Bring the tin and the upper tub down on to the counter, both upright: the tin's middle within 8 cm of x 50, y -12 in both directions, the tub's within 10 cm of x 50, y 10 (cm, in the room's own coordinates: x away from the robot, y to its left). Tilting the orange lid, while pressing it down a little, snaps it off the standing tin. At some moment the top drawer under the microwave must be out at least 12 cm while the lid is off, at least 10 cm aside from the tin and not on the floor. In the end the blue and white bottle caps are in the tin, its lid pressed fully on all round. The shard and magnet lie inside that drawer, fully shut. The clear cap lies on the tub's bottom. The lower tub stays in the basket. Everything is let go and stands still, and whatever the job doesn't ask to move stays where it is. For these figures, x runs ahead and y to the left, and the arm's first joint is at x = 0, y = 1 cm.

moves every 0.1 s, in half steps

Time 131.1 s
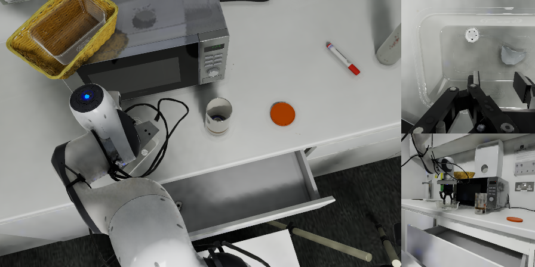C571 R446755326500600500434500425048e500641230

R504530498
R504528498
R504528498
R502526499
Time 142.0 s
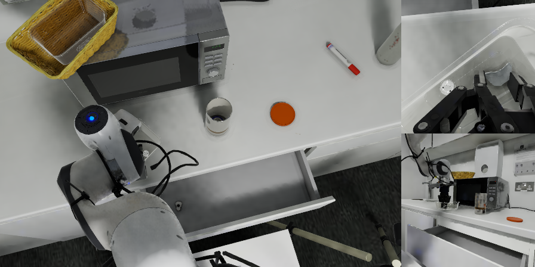C571 R448761317500600500401500485034e501640225

R504388503
R501352502
R532342493
R563348483
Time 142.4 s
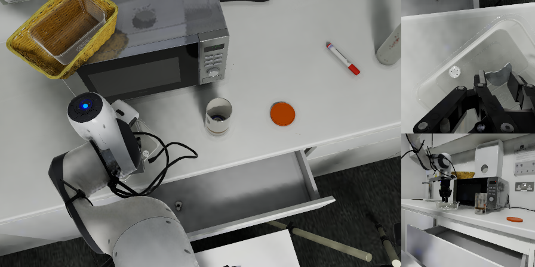C571 R449748318500600499401500486034e504640220

R590384474
R605416469
R608442466
R584460466500494500490
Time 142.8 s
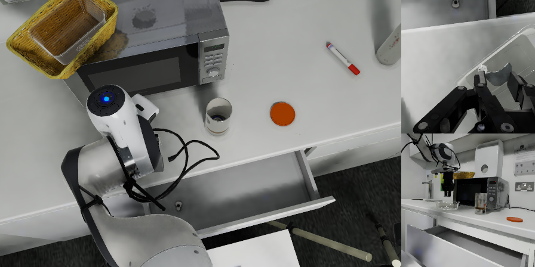C571 R462739316500600499401500488034e509640211

R583464464502494499490
R585464465502492499490
R596462465502492499490
R581462470503492501490
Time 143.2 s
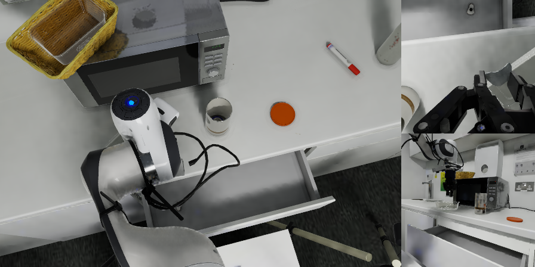C571 R472738314500600499401500488034e512640206

R585464470503494501490
R588468471504492498490
R599472470504492498490
R580474472502492499490
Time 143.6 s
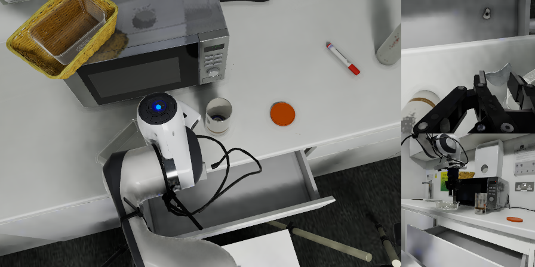C571 R484737312500600499401500487034e515641200

R581478474503494501490
R584482477503494501490
R594486479502492499490
R578484482502492499490
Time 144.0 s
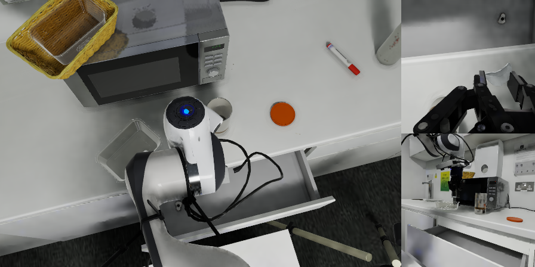C571 R497738310500600499401500488034e517642196

R579486484503492501490
R582490487503492501490
R592492489504494500490
R576490492504494500490
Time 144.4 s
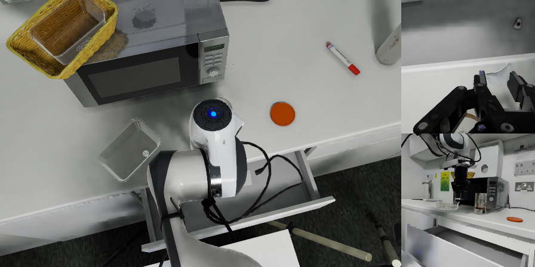C571 R509740309500600498401500487034e518643194

R577492494504494500490
R578492496504492500490
R589496497506492499490
R575494499506492499490
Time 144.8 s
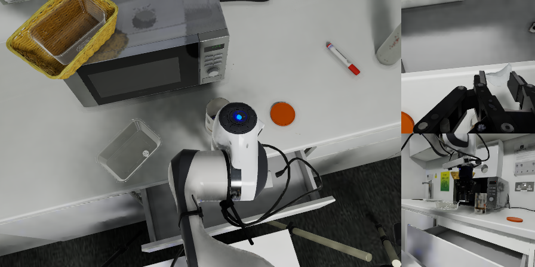C571 R522742308500600498401500487034e518643193

R578496500504494500490
R580496501504494500490
R592500502504494500490
R578498505504494500490
